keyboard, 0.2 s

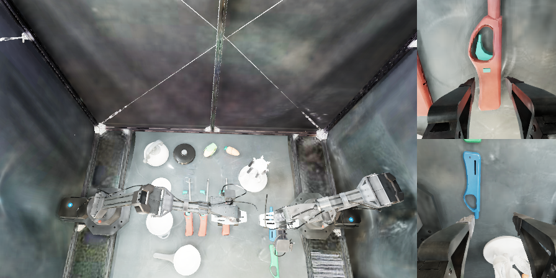R 298 1133 151, 0 100 0, -100 0 2, 47. L 118 1243 169, -2 100 -1, 100 2 -1, 38. Camera 1264, 3 91 42, 100 -3 0

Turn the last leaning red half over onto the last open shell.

R> x1 L> a8 r19 s1
